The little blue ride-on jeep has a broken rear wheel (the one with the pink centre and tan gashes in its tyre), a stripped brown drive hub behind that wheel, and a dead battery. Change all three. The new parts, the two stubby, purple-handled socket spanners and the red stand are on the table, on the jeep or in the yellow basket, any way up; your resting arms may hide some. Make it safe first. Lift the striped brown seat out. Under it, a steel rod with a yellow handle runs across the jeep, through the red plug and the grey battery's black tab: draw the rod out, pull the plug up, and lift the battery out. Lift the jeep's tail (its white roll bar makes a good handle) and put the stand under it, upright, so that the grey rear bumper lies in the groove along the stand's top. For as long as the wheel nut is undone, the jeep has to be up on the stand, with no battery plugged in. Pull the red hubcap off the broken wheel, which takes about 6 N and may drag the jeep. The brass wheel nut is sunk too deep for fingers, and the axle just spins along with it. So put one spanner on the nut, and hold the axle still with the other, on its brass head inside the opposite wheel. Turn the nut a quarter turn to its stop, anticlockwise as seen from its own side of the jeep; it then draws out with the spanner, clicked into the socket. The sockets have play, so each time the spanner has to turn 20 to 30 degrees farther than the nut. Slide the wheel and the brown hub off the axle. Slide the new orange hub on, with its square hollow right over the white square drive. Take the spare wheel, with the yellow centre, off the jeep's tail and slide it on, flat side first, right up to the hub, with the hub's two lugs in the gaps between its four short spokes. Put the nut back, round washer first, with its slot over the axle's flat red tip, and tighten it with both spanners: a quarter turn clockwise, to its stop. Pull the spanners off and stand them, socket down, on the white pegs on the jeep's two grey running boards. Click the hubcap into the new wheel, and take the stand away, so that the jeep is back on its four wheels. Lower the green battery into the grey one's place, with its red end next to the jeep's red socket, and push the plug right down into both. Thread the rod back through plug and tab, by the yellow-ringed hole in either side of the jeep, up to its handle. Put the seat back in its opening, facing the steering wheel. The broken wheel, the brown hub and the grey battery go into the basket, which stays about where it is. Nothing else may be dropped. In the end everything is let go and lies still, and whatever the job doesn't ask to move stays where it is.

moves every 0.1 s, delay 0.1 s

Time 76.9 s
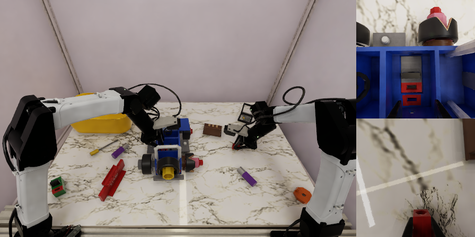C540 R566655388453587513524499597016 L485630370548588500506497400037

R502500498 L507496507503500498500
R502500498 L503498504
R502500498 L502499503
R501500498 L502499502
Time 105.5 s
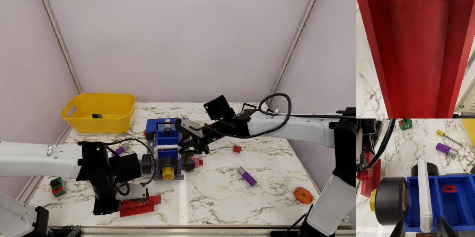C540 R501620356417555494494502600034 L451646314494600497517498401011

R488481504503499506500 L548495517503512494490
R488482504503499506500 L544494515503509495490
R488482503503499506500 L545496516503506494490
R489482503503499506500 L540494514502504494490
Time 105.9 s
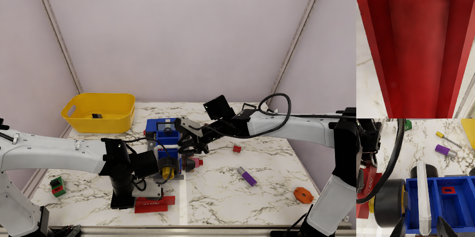C540 R501620356417555494494502600034 L461648319495600498509498400011

R489482503503499506500 L535493512502503495490
R489482503503499506500 L533495511502502495490
R489483503503499505500 L528497509502502495490
R489483502503499505500 L523496507502501495490
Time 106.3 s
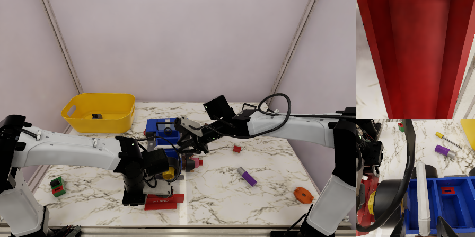C540 R501620357416555495495502600034 L467650321495600498508498400011

R490483502503499505500 L520498505502501495490
R490483502503499505500 L517498504502501494490
R490483503503499505500 L516499504502501494490
R490483502503499505500 L515501503502501495490
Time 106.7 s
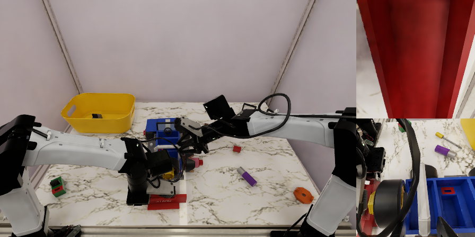C540 R500620357416555495495502600034 L469652322496600498508499400011

R490483502503499505500 L512504502502501496490
R490483502503499505500 L509506501501501497490
R490483502503499505500 L507504500
R490483502503499505500 L507502500
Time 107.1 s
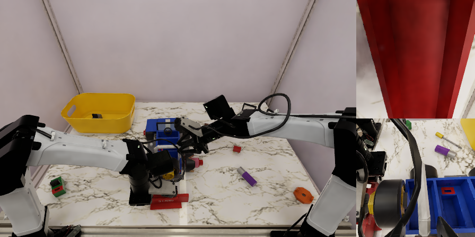C540 R500620357416554495495502600034 L470653323498600499507499400011

R490484502503499505500 L507501500
R493488502502499504500 L507500500
R496494501 L506499499
R498498500 L506499499
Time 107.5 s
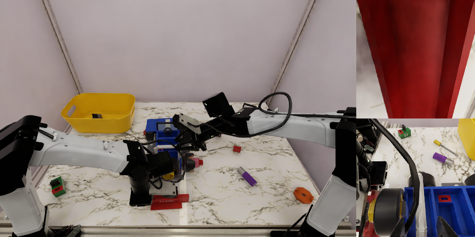C540 R498616357414552496494499600034 L471654323499600499507499400011

L505498499
L505498499
R499498500 L505498499
L505498499
L505498499
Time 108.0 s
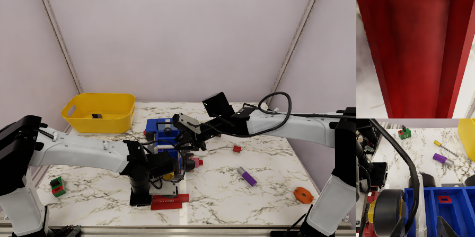C540 R498616357414551495494499600034 L471654323499600499507499400011

L505498499
L505498499
L504498499
L504498500
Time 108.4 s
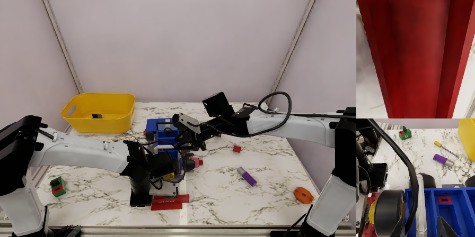C540 R498616357414551495494499600034 L471654323499600500507500400011

L503498500
L503498501
L503498501
L503498501
L503498501
L503498501
L503498501
L503498501
L503498501
L503498501500500499533
L503498501500500499533
L502499500500500499529
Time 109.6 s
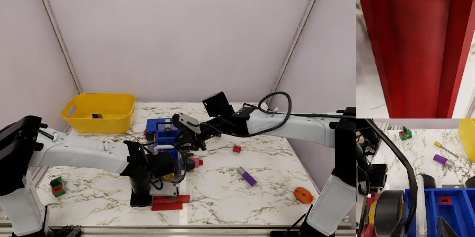C540 R498616357414551495493499600034 L473654323501600500507500400042

L497501499
L495502498
L494502497
L494502497
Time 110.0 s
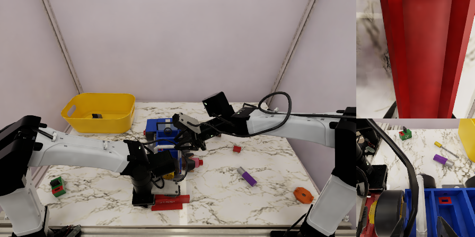C540 R498616357414551495493499600034 L474654324502600501507501400043

L494502497499500501500
L494502497499500500500
L494502497499500495500
L493503496499500490500
L492502496499500484500
L495498497500500479500
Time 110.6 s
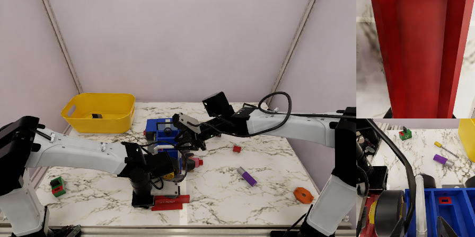C540 R498616357414551495493499600034 L473655322508600501505500400043

L500496500500500475500
L503497502501500473500
R498501500 L504499501500500473500
R497502500 L506498501501500472500
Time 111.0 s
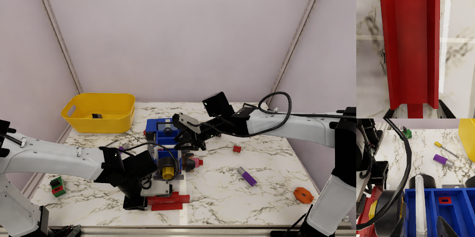C540 R498616357414551495493499600034 L472655322528596502506501400043

R492504500 L507497501501500472500
R487506499 L508495502501501472500
R484507498 L508494502501501474500
R483507497 L508493502501501476500
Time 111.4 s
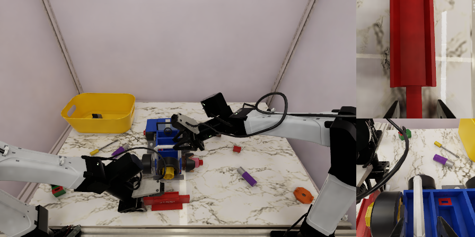C540 R495617357414550494493500600034 L471657322551586503507500400043

R486505498 L507493501501501479500
R490502501 L506492501501501484500
R492502501 L505492501501501485500
R491502501 L503493500500501485500
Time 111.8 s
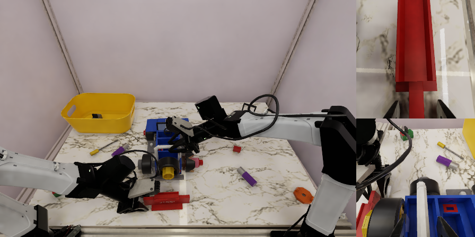C540 R492619357414550493492500600034 L473656323564577504506500400043

R490504500 L500496499500500485500
R491505500 L499497499500500484500
R492504500501502500500 L500495499500500482500
R495502501 L501494500500500482500
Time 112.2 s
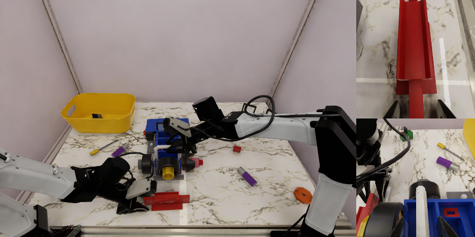C540 R490620356414550493492500600034 L473656322572569504505501400043

R496501501 L501494500499499482500
R498502500 L501495499499500485500
R498503499 L500495499498499486500
R499503499 L500495499498499488500
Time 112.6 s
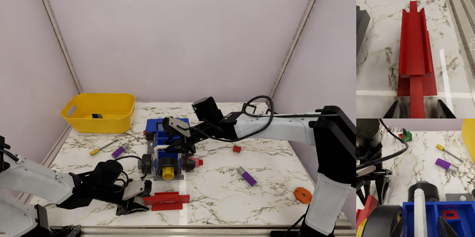C540 R489619357413549494493500600034 L474656323581559505505502400043

R499504499 L499496498498499489500
R499504499 L498497498498499492500
R499504499 L497497498498499493500
R499504499 L496497499498499495500
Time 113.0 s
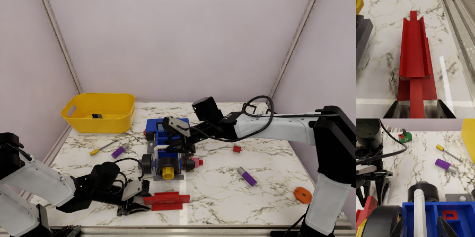C540 R489619357413549494493500600034 L475655323585553505505503400043

R499504499 L494499498497499497500
R499504499 L493502497496499499500
R499504498 L493503497496499499500
R500503499 L493503497496499499500
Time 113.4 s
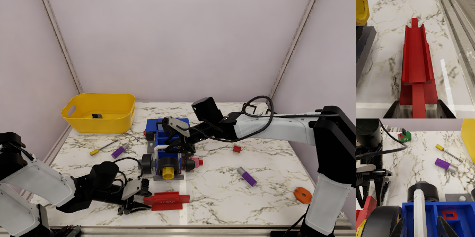C540 R489620357413549495493499600034 L475654323586551505504503400043

R501503499 L493503497496499500500
R501503500 L492504497496499500500
R501503500 L492504497496499500500
R501503499 L492504497496499500500
R501503499 L492504496496499500500
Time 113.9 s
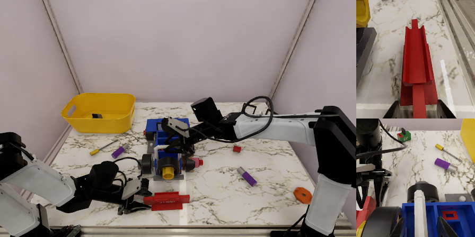C540 R489620357413550495494499600034 L475654323586550505504503400043

R501503499 L492504496496499500500
R501503499 L492504496496498500500
R501503499 L492504496496499500500
R501503499 L492504497496498500500
R501503499 L493504497497499500500
R501503499 L493504497497499500500
R501503499 L493504497497499500500
R501503499 L493504497497499500500
R501503499 L493504497497499500500
R501503499 L493504497497499500500
R501503499 L495503498497499500500
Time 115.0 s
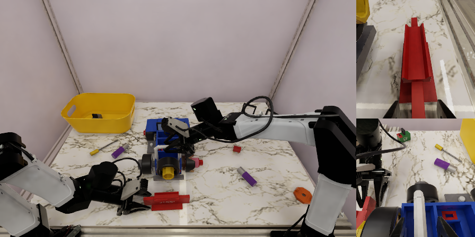C540 R489620357413550495494499600034 L474655323586551505505502400043

R501503499 L498501498
R501503499
R501503499
R501502499
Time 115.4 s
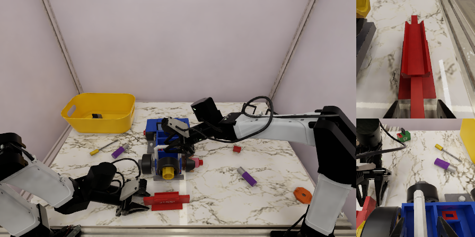C540 R489620357413550495494499600034 L474655323586550505505501400043

hold
hold
hold
hold
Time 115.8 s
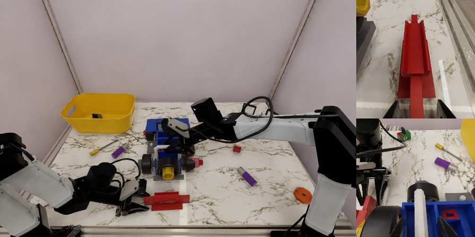C540 R489620357414550495494499600034 L474655322586551505506500400043

hold
R501500500500500500467 L500500500500500500460
R501501500500500500466 L500500500500500500460
R500500500500500500482 L500500500500500500473
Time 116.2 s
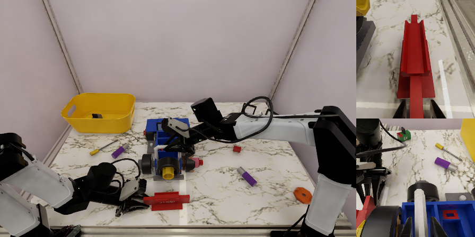C540 R489620357414550495494499600015 L474655322586550505506500400019

R500500500500500500489 L500500500500500500489
R500500500500500500489 L500500500500500500489
R500500500500500500489 L500500500500500500489
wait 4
R500495501497500500490
R501491503495500500490
R501488504493500499490
R500485504491500499490
R500484503491499500490
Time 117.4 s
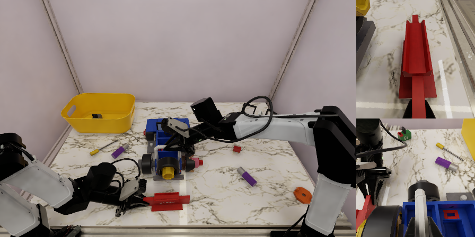C540 R489620357414551494494501600012 L474655322586550505506500400011

R499483502492499501490
R499483502493499503490
R499483502494499503490
R499483502495499504490
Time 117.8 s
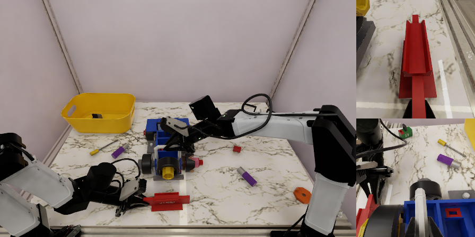C540 R489620357415553493494504600012 L474655322586550505506500400011

R499483502495499504490
R499483502495500504490
R499483502495499504490
R499483502495499504490
R499483502495499504490
R499483502495500504490
R499483502495500504490
R499483502495500504490
R499483502495500504490
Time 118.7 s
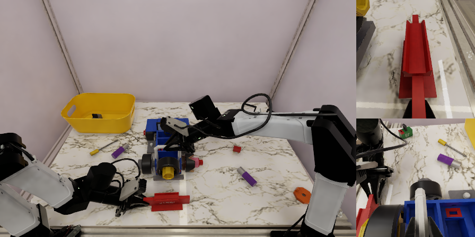C540 R489620357416553492493504600012 L474655322586550505506500400011

R499483502496500504490
R499483502496500504490
R499483502496500504490
R499483502496500504490
R499483502496500504490
R499483502496500504490
R499483502496499504490
R499484501498499504490
R499484501499499504490
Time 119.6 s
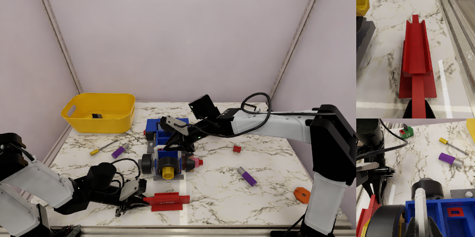C540 R489620357416553490494508599012 L474655322586550505506500400011

R499485501500500504490
R499485501500500504490
R499484501501500504490
R499484501501500504490
R499484501501500504490
R499484501501500504490
R499484501501500504490
R499485501501500504490
R499485501501499504490
R499485501501499504490
R499485501501499504490
R498485501501499504490
R498485501501500504490
R498485501501500504490
R498485501501500504490
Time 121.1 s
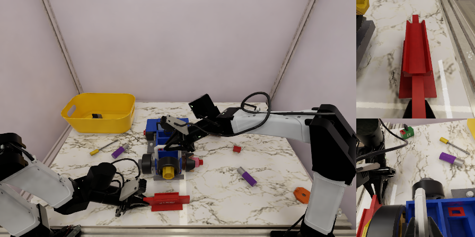C540 R489620357416553489494510599012 L474655322586550505506500400011

R498485501501500504490
R498485501501500504490
R498486501502500504490
R498486501502500504490
R498485503501499504490
R498483504500499504490
R498482505499499504490
R497482506499500504490
R497483507500500504490
R497483507500499504490
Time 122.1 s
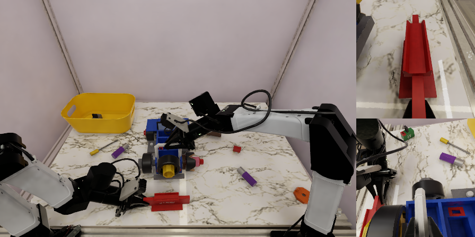C540 R489618358416553488494514599013 L474655322586550505506500400011

R497483508500499504490
R497483508500499504490
R497484508500499504490
R497484508500499504490
